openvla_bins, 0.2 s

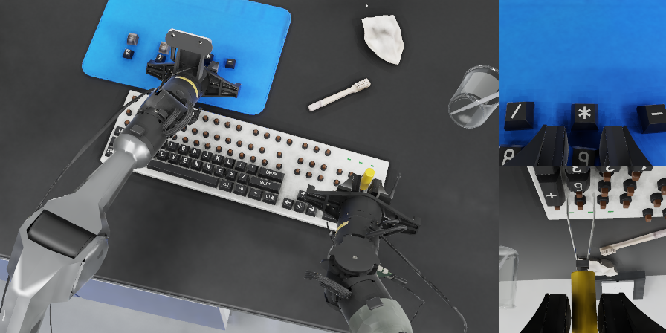R 172 28 928, 24 -49 84, -96 -27 12, 13. L -82 -180 1113, 21 -47 86, 96 28 -9, 16. Camera 990, 0 -36 -93

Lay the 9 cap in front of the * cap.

128 128 128 128 128 128 0 128 128 128 129 128 127 73
